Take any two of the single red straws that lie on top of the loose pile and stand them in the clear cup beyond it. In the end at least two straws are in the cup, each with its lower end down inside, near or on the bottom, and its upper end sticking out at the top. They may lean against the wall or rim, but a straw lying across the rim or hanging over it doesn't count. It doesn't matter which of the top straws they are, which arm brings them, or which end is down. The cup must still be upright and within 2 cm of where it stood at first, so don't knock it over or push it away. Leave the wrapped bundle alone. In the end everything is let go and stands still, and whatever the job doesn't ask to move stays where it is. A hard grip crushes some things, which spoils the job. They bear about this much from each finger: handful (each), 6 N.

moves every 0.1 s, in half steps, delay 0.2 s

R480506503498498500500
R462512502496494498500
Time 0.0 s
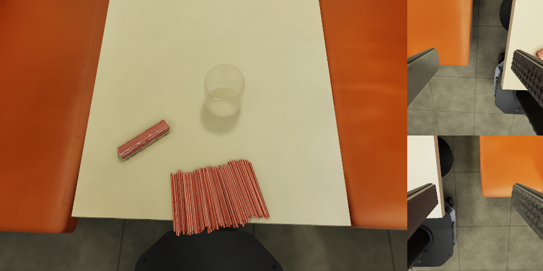C569 R599614280501598521600500493073e614593220 L399605314497600500600503497073e392578262

R426522506494490498500
R398532509492486498500
R386536510492484498500
R382536512490484499500
R380536512490484499500
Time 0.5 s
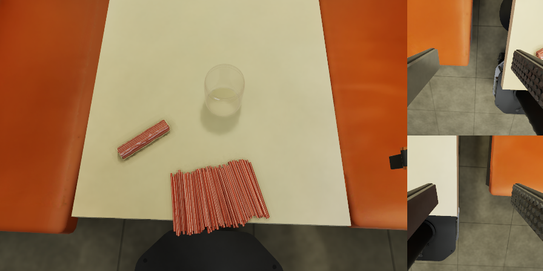C569 R578621282500599515600499503073e603594224 L399605314497600500600503497073e392578262

R382534512492484498500
R382534512492484498500
R382534512490484499500
R388532512492484498500
R394532512492486498500
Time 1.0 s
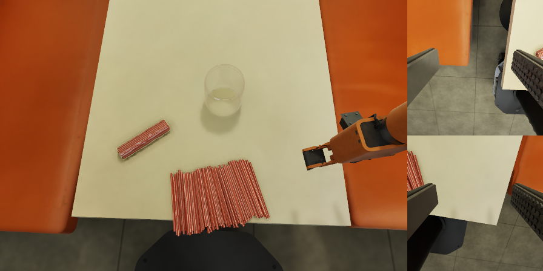C569 R547631285499600505599500517073e584594230 L399605314497600500600503497073e392578262

R414526508494490498500
R430518506496490498500
R454512504496494498500
R472508503498496498500
R488502501e503494512
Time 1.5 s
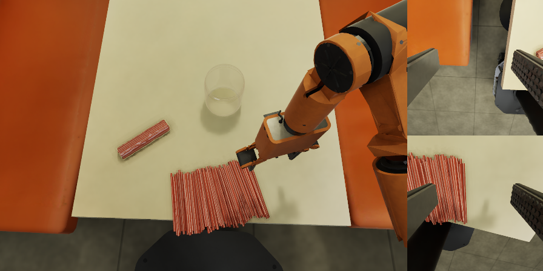C569 R525638288500600500596500526073e570590235 L399605314497600500600503497073e392578262

Re509498510
hold
R504500500
R504500500
hold
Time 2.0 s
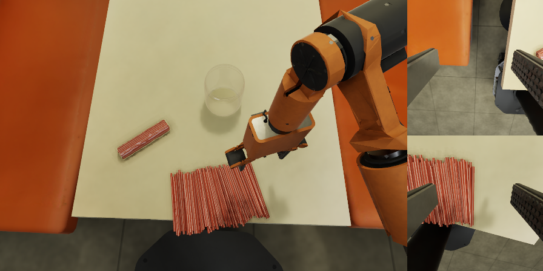C569 R523638288500600500596500527073e568590236 L399605314497600500600503497073e392578262

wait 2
R488516495
R474534491
R463550488
R455556486
R465540488498500502500
